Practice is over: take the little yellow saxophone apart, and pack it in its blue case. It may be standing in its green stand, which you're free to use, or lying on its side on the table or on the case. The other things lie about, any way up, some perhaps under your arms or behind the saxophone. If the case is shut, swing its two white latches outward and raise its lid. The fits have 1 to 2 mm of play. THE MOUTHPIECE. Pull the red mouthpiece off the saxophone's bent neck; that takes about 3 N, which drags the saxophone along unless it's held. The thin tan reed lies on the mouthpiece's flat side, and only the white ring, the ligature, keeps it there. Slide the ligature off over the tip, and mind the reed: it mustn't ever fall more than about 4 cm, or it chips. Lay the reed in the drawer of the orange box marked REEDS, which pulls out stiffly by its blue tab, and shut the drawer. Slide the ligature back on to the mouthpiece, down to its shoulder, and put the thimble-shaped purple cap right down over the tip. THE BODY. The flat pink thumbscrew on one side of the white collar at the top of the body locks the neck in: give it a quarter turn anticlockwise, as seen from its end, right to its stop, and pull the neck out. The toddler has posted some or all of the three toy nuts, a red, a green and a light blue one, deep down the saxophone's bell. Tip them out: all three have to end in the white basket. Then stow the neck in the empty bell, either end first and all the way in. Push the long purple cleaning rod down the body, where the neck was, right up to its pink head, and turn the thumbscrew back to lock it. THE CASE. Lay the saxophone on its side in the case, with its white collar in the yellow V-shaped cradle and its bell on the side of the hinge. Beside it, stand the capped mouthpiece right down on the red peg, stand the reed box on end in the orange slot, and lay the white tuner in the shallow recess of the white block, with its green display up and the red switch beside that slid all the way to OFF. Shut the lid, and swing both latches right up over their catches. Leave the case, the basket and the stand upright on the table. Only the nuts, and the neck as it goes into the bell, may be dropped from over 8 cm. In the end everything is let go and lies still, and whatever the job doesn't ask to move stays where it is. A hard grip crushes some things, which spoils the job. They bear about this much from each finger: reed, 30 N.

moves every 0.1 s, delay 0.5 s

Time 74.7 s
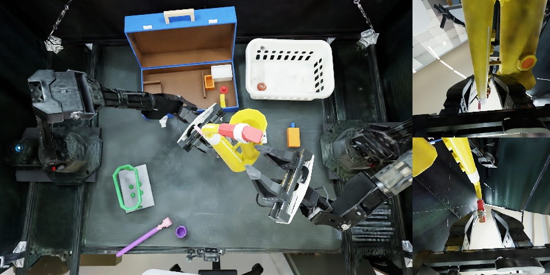C578 R521618268419470550455477414037 L511654275565463433569489572039

R495496506507502495500 L496508495499502503490
R497498504503501498500 L496508495499502503490
R498498503 L495507495499503503490
R498499503 L496506496499502502490
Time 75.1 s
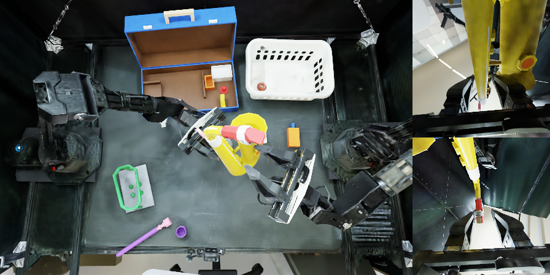C578 R520617268418471549454484413037 L512656273565463433569492572039

R499498503 L497505497
R499499503 L499503498
R499499502
hold
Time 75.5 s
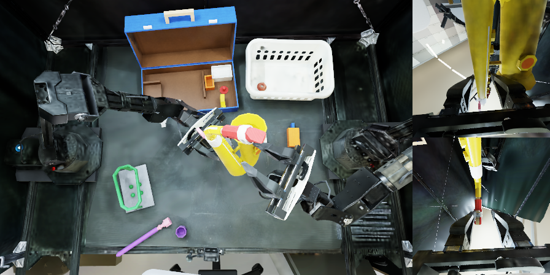C578 R519617269417473548453491412037 L511657273565463433570493571039

hold
hold
hold
R495499509502496501500
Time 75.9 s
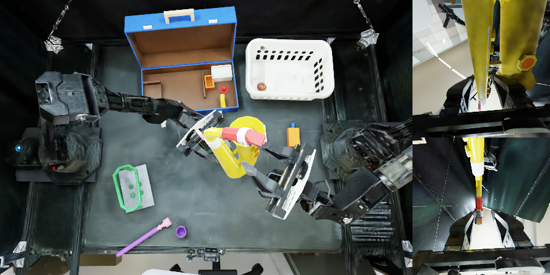C578 R519616269417472548452491412037 L511658272564463433571495570039

R492498516504493502500
R494498517503494502500
R493498512502496501500
R491498507501497500500
R490498506
